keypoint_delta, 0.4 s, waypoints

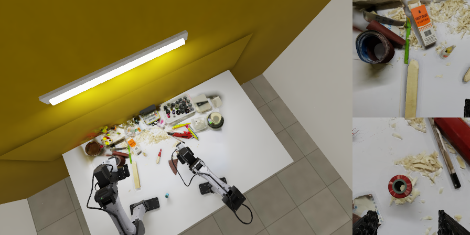R 31 1217 91, -36 84 40, 76 1 65, 50. L -330 1017 -16, -8 90 43, 96 -4 26, 94. Camera 1314, 0 96 27, 100 0 0

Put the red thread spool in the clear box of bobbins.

R488493506496496500494496502 L500500500
